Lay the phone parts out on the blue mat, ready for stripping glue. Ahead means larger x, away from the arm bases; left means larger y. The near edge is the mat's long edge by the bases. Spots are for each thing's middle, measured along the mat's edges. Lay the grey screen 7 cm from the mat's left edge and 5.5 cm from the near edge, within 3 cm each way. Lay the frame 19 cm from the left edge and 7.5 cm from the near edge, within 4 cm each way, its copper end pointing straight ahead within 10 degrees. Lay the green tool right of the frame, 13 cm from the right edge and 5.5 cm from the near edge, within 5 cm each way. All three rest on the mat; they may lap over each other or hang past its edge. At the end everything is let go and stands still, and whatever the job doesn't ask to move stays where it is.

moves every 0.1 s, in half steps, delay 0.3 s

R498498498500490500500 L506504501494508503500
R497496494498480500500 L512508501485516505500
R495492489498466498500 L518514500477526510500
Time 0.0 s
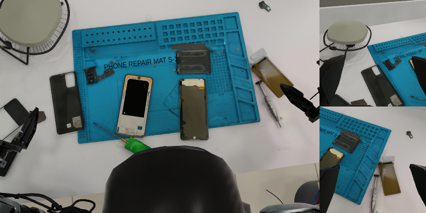C581 R568631287456559568586505552082e580628224 L433636275529525592595499470082e448646212

R495490487498458498500 L522516500473530509500e448458481
R493488487500454498500e523458486 L526520501471532513500e446450481
R491490485500452498500e523454490 L530518503471536513500
R485488485500450500500 L530516503475536514500
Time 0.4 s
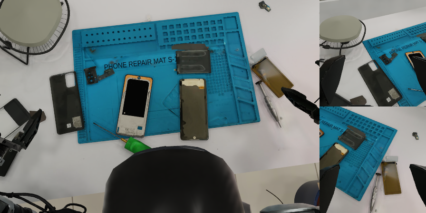C581 R568631286448560561579505562082e581625223 L435637275537535586592500460082e444643211

R485486487502450502500 L526518501474534516500
R484490482498452500500 L524518500474534518500e461446508
R482492480498452498500 L524518500476534520500e461438510
R468498475498452498500 L524518500478536522500
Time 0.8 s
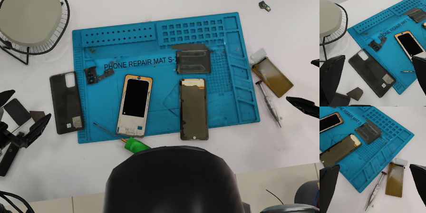C581 R567630284436562546562505579082e585619222 L439640275548551571583500444082e436635210

R455502471498452498500 L528518503480534520500
R439512468496464498500 L522514504484530519500
R429520465494476495500 L520514502486528517500
R425524467492484495500e505474492 L516514500489526515500e485452515
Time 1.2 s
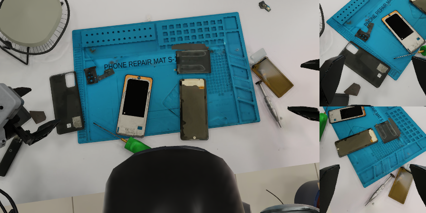C581 R562630281427564523535506594082e587611223 L444644274554569548567499426082e429625212

R423526468492492495500e505472492 L516512502492524517500e487450515
R422526470492498497500 L518510504495524514500
R420526472494504499500 L522510506495524512500
R446520479494504497500 L512506505497516510500
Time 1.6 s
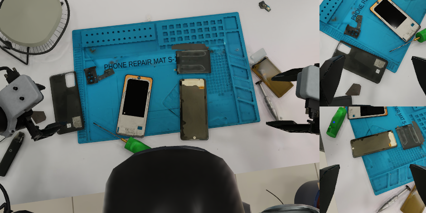C581 R552634276427567510521509597082e587609223 L447646274554578533554498416082e426619217

R446522479494506497500 L510510503497516512500
R442528480494508497500 L512510503497518512500e498472520
R428534473490510495500 L515510508498524516500e499470526
R450528475490508497500 L512508503497516510500
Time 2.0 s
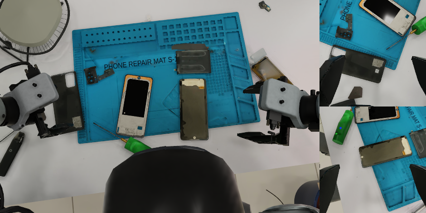C581 R539639271429570507522512597082e588607224 L451649273551583520541497409082e425613221

R451532469486508497500 L514512503497516510500
R445534471488512497500 L512512503499518512500
R429538467486510495500 L513514507500524516500
R453536465484508494500 L510512503499518512500
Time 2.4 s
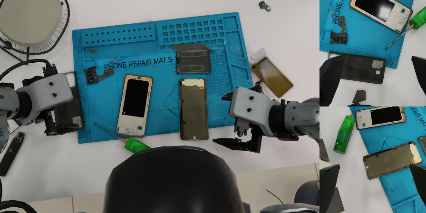C581 R529643269430571510527513595082e587609230 L454651274548587512529498404082e425610224

R456540462485508492500 L510512505501518512500
R451540465487510493500 L512512505501520514500e504496522
R431538463486508495500e452542558 L517512508503526514500e507496529
R457534468487506493500 L510510505501518512500
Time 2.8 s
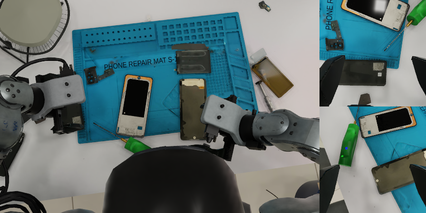C581 R518648265432572511533517593082e582616239 L457654274543590505517498401082e426611229

R453534467486508495500 L512514505501518512500
R448532473488510497500 L513510507503520512500
R440528472490510499500 L515508510505520513500
R456528478490508495500 L509506509505516511500
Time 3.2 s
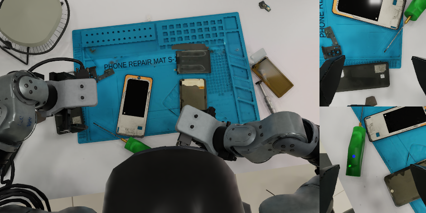C581 R509654261435575512539519590082e575623246 L459656274538593499504497400082e427611233

R471518483494506497500 L505502511505512509500e503486514
R475514488496504498500 L503498510507510507500e501482512
R477510490496504500500e481508510 L503500508506508505500
R475508490e479506512 L508502505504508502500
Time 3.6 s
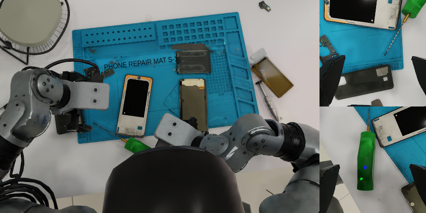C581 R500659258437577512545523586082e568629249 L462659274532595495493497400082e428613236

R481508492 L507496513506506503500
R481504492500502500500 L505494515506506505500
R482504496 L503494514506504503500
R482502496500502500500 L501494512506504503500e501484508
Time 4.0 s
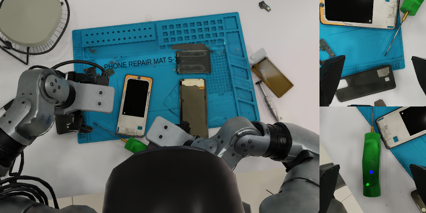C581 R497661256438578511547525585082e564631250 L463660274529595493487497401082e428611238

R484504496 L501494512508504503500e501482508
R486502497 L503494510506502503500
R490498499 L503496506
R494496499 L501492510
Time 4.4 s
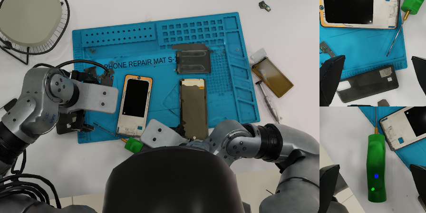C581 R495662255439578512548525584082e562633251 L464660274527596493484497401082e429611239

R496496500 L501490512
R494496499 L501490514
R494496499 L501490514
R496496500 L501492512
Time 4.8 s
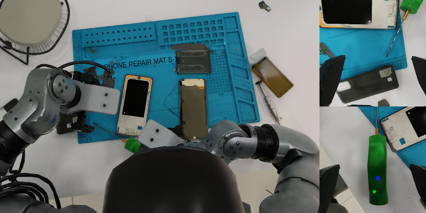C581 R494663255439579512549525583082e561634251 L464661274526596492483497402082e429610239

R498496500 L499494508
L499496506
L500498504
hold
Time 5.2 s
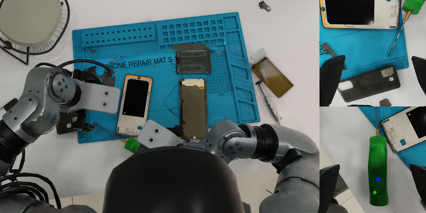C581 R493663255439578512549525584082e560634251 L464660275526596494483498402082e429610240

hold
hold
R492522495498502500480
R489542493498502500480
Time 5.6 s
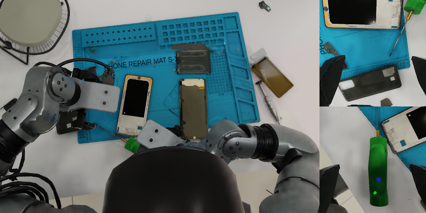C581 R493662255439578512548525584082e560634251 L464660275526596495483499401082e429610240

R490542495500502500488
R498540500
R500538500
R502538500
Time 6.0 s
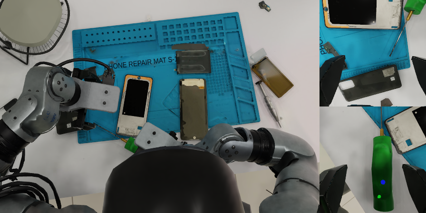C581 R492666253438578511549527583063e560636249 L464660275526596495483499401082e429610240

R502530500
R502524500
R502522498
R502522498
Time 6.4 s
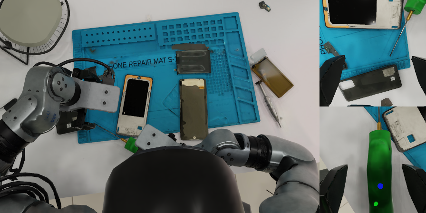C581 R492672253438577512549526583063e560637246 L464660275526596495483499401082e429610240

R502520498
R502520498
R502520496
R502516496
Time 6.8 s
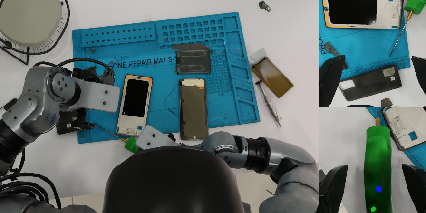C581 R491675253438577512549526583063e560638245 L464660275526596495483499401082e429610240

R502510496
R502506496
R502504496
R502504496
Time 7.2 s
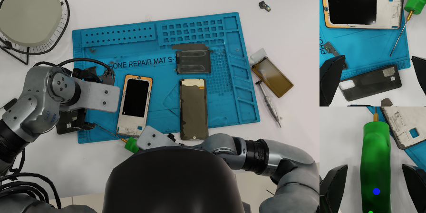C581 R491677254438577512549526583063e560638244 L464660275526596495483499401082e429610240

R502504496
R502504498
hold
hold
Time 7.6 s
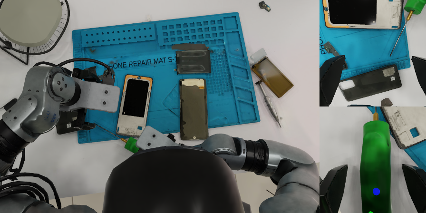C581 R492678253438577512549526583063e561638244 L464660275526596495483499401082e429610240

hold
hold
R500500500500500500460
R500500500500500500460
R500500500500500500466
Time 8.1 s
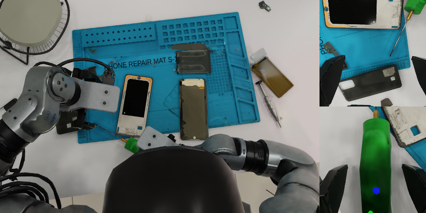C581 R492678253438578512549526583063e561638244 L464660275526596495483499401082e429610240

R500500500500500500484
R500498500500500500484
R500500500500500500484
R500472500
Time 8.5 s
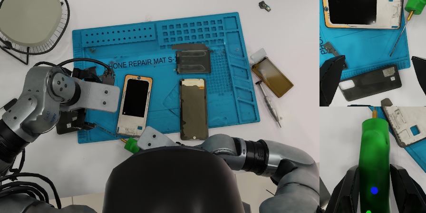C581 R492678253438578512549526583032e561638244 L464660275526596495483499401082e429610240

R500444500
R496446498
R495468493
R496490496
R496494500
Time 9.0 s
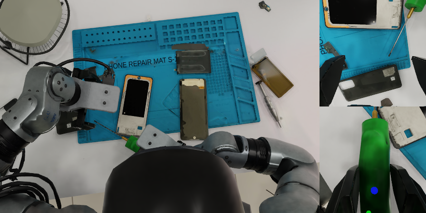C581 R492674254439578514550524583032e560638245 L464660275526596495483499401082e429610240

R496494500
R496494500
R498494500
hold
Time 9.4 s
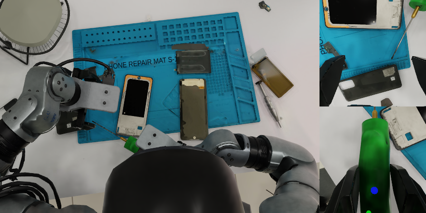C581 R492672254439578513549525583032e560637246 L464660275526596495483499401082e429610240

hold
hold
hold
R522500506500506500490 L504502500500510500500
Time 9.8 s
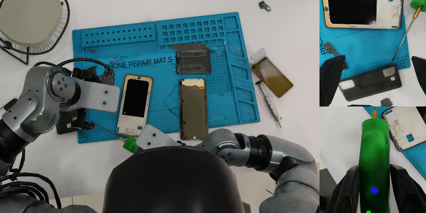C581 R492671253438578512549526583032e560637246 L464660275526596495483499401082e429610240

R545500512500512500490 L510506503500520500500
R567500519500518500490 L512508503500528502500
R570494525502518502490 L512510503500530502500
R574492529504520504490 L512510503500530504500
R548492523504514504490 L508510501500520502500
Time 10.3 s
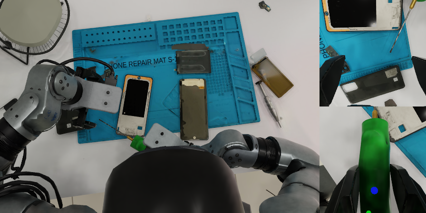C581 R498672254440579514553526581032e565635244 L465660276526596494476500403082e430610241

R548490525504514504490 L508508501500520502500e507490515
R554492525504516504490 L508508501500524502500e507488515
R581498530504522500490 L512512501498528502500
R550492525504514502490 L509514495496520500500
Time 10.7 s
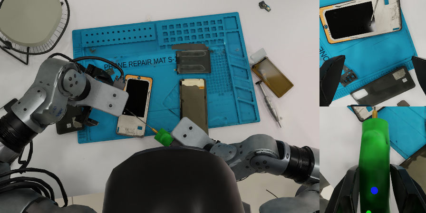C581 R510672257442579519561526575032e575629238 L467661277524596490463500407082e431612243

R551490529506514503490 L508510499498520502500
R557492530506516505490e524456464 L508508501500524502500
R585498532504522498490e526442456 L512508503500528502500
R557494534508514501490 L508506503500522502500e509488515
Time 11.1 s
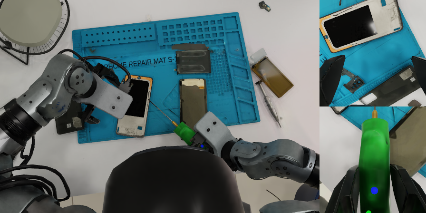C581 R521671260444579525568527568032e583620231 L469663278522597487449500414082e433611246

R559492536508514499490 L508506503502522502500e510486517
R565494532506516501490 L508510499500524502500
R587498535504520496490 L513514495496528500500
R561496532506514501490 L510508501500520500500
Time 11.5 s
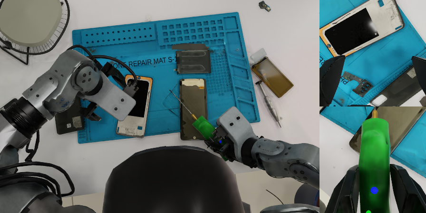C581 R531671262446579529574528562032e586612226 L471664279519597485438500421082e434611249

R563494534508514501490 L508506503500520502500
R571496531506516501490 L508506503502524502500
R591498531504520496490 L512506503502530502500e516488520
R563494530504516498490 L506504501500522500500e511482515
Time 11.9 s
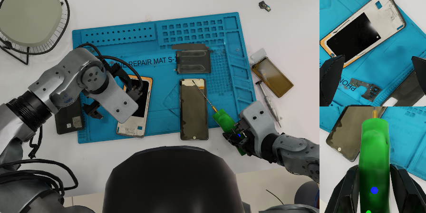C581 R543670266449578536579527554032e588604223 L473665279517597483427500431082e437610252

R560494528504514498490 L510508499500526500500
R556494524504512498490 L515512495496532500500
R553498517502510496490 L514508499500528500500
R531498515502506496490 L510508505502530502500
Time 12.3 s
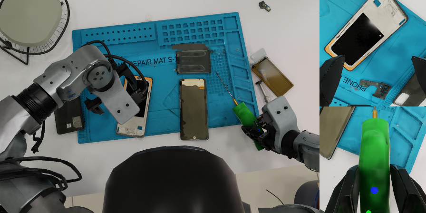C581 R554670269452578541584527547032e588600222 L474666281512598482418500443082e439609254

R515498510e501504494 L512508505502536502500
R512500503 L518508506502544502500
R512502501 L514508505502546502500e534492525
R512500501 L514510505502546500500e534490523
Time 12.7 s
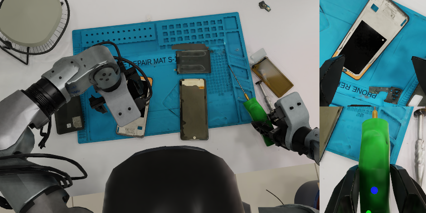C581 R560670271454577544586527543032e588598222 L477668281510598480409501459082e442610257

R512502501 L512510503502544500500
R510502503 L506510499500530500500
R506500503 L506506503502526500500
L510504505502526500500
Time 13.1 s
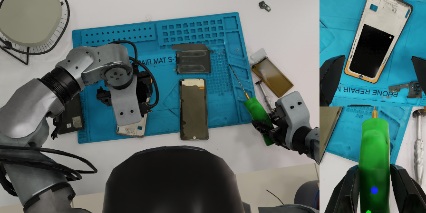C581 R560670271454577544587527542032e588599221 L481669282504598480401501485082e448610261

L512504505502530500500
L510504505502530500500
L510504505502528500500
L506502505502518500500
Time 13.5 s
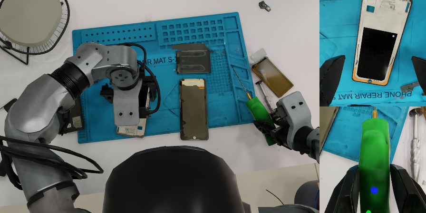C581 R561670271455578544587526542032e588599221 L483671283500598481400501503082e452611263

L502500502502508500500
hold
hold
L502496502
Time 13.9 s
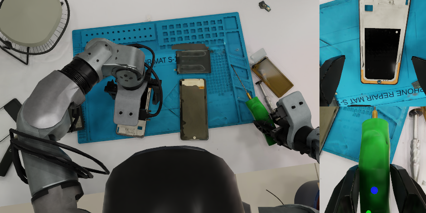C581 R561670271455578544587526542032e588599221 L484672283498598482401501517082e456611264

L502496502
hold
hold
hold
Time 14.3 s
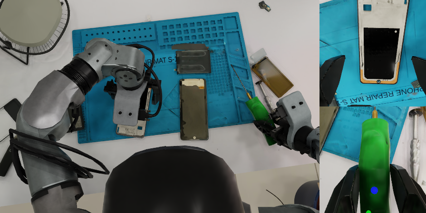C581 R561670271455578544587526542032e588599221 L484672284497598482401500517082e456611264

hold
hold
hold
L494518495
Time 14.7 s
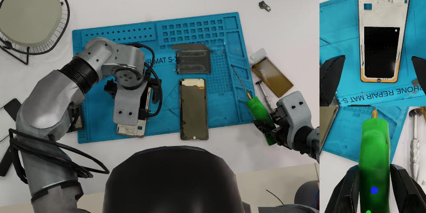C581 R561670271455578544587526542032e588599221 L484671284498598482401501517082e456611264

L491532493
L486540495
L490530499
L494524499
L498522500
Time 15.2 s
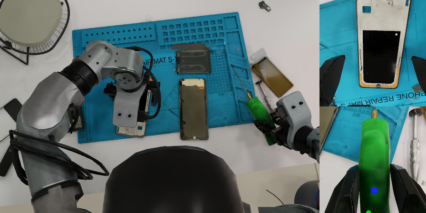C581 R561670271455578544587526542032e588599221 L484675283498598482401501517082e455612264

L500516500
L498514500
L498512498
L500514498
